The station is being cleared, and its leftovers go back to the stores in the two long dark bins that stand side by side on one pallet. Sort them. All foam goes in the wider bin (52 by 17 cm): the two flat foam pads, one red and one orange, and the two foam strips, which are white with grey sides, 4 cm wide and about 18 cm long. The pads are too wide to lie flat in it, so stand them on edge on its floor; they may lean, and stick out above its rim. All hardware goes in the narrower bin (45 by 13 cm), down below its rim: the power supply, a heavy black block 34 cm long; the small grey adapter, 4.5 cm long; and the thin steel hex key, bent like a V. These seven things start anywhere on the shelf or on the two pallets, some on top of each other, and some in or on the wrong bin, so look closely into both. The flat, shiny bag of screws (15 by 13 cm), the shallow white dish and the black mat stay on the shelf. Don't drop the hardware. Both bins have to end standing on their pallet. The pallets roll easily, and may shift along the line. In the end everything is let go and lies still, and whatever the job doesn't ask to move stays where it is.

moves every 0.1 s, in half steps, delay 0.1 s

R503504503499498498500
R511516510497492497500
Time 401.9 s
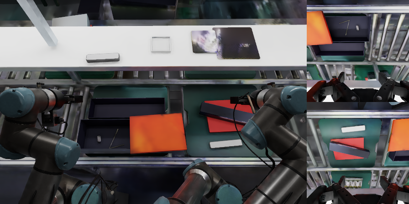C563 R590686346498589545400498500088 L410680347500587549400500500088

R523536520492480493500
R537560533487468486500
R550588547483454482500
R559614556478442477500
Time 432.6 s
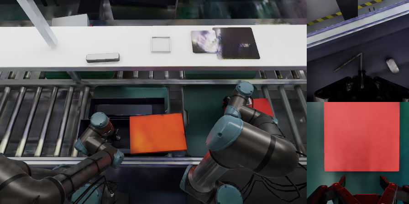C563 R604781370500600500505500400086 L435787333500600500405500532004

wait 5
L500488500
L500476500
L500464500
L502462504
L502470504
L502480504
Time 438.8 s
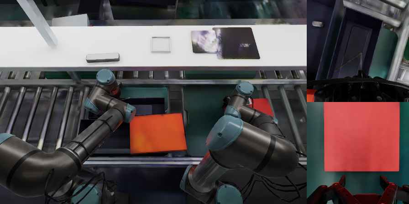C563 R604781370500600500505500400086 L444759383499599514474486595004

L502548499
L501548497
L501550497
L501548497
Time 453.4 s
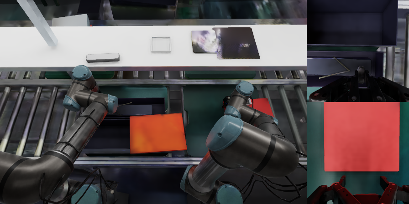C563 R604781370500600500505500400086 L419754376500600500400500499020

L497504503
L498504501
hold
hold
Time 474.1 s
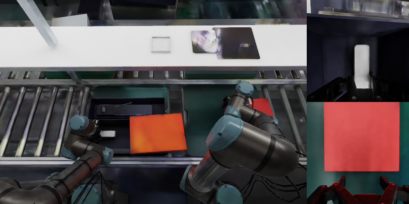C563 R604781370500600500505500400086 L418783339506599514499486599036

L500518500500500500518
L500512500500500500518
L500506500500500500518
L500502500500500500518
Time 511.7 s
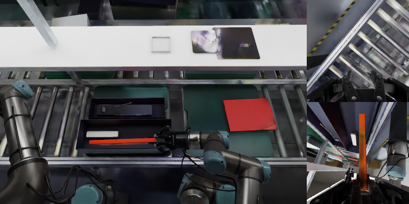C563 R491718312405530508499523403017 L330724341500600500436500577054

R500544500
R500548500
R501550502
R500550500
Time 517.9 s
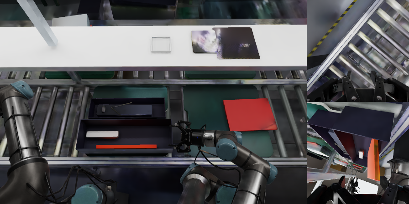C563 R517735328409536521493536407087 L330724341500600500436500577054

R701532643532524470500
R737540641532526465500
R697534612527520472500
R740544614528524465500
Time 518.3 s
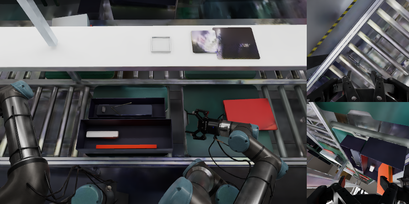C563 R542739346417544535489549414087 L330724341500600500436500577054

R780556606530528460500
R731546580522522468500
R772558573524526460500
R703544547517518470500
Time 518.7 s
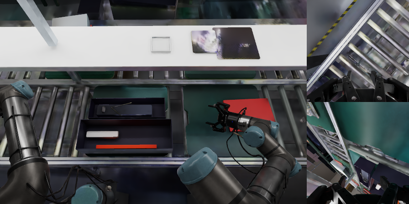C563 R572744358428550548489560421087 L330724341500600500436500577054

R745556539518522463500
R782568524517526457500
R733558513513520465500
R761566498513524461500
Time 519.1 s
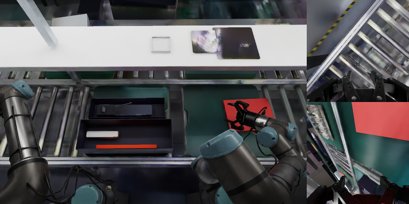C563 R602751362442557559491567426087 L330724341500600500436500577054

R773572480512524459500
R717558479509520467500
R724564465506520466500
R716564453505520467500
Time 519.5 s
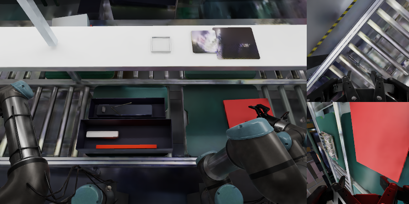C563 R631759361457562566495571430087 L330724341500600500436500577054

R708564446505518467500
R683560444502516471500
R639546453502512477500
R590532467500508485500
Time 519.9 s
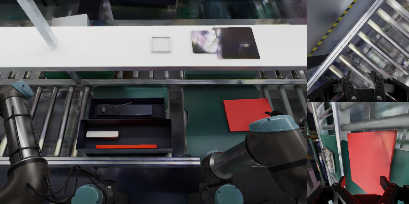C563 R655766355470565570499573431087 L330724341500600500436500577054

R553520480500504491500
R526510490
R513506494
R505504497
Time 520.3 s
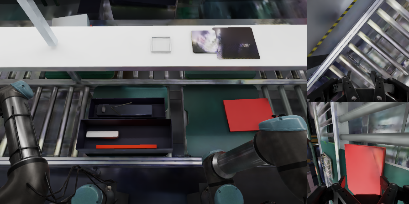C563 R661768352474566570501573431087 L330724341500600500436500577054

hold
hold
hold
R515512500499500494500
R549538493499502478500
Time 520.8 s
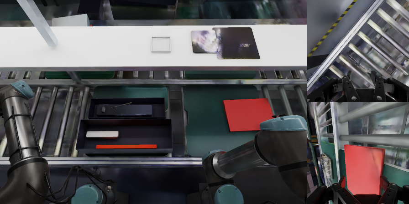C563 R662768352474566570501573431087 L330724341500600500436500577054

R582560486497502466500
R587566484498504461500
R568554486497504470500
R544536491500502480500
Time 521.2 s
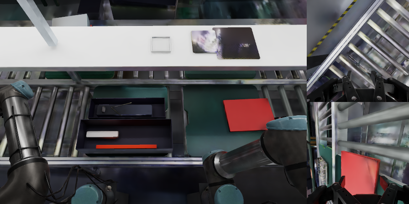C563 R671775351484570570510571431087 L330724341500600500436500577054

R522520496499502489500
R510510498
R502504499
hold
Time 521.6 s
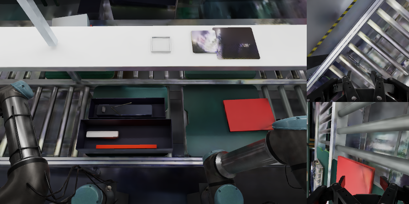C563 R674777350488571570513571431087 L330724341500600500436500577054

hold
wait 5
R500508509
R497516517
R497524526
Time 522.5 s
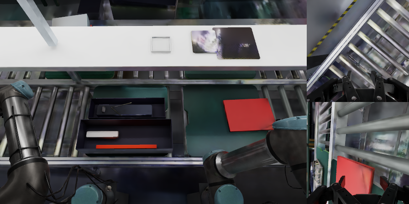C563 R673778350488571570513571430087 L330724341500600500436500577054

R496532530
R495534533
R496534535
R496536535
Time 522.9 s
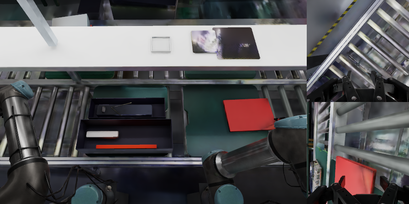C563 R673781354488571570513571430087 L330724341500600500436500577054

R494536536
R494536536
R494536536
R494518536
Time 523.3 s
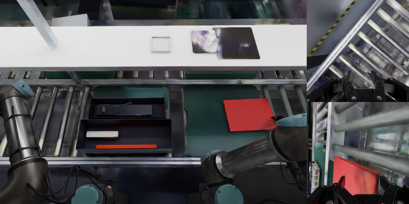C563 R672785358488571570513571430087 L330724341500600500436500577054

R494502536
R498482525508498503488
R500470513517498503488
R502460504524498504488
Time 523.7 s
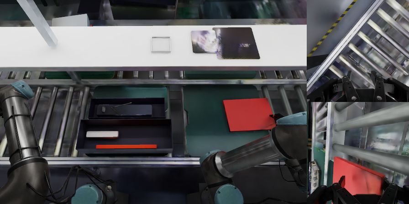C563 R671786361487570571512572431087 L330724341500600500436500577054

R505454496528500504490
R502452490534500506483
R503452488536500507487
R503450488538500507487
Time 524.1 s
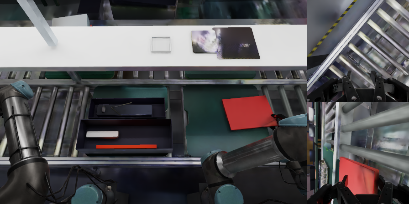C563 R671780361485560579511580441075 L330724341500600500436500577054

R504458489533500505487
R504456489536500506484
R506456489538500507488
R505454487541500508488
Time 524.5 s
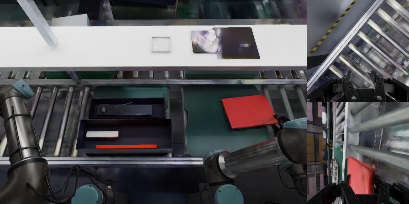C563 R672775359483547587509588454062 L330724341500600500436500577054

R504464489533502505460
R503476492523502502460
R503486497514502502460
R502494499507500501460
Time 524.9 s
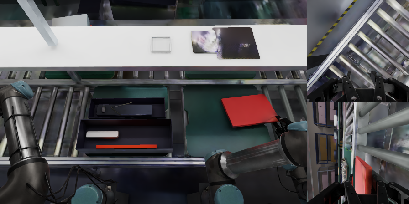C563 R672771358483535592507594465039 L330724341500600500436500577054

R502498499503500501461
R502500499502500499476
R502500499500500500485
R502500499500500500487
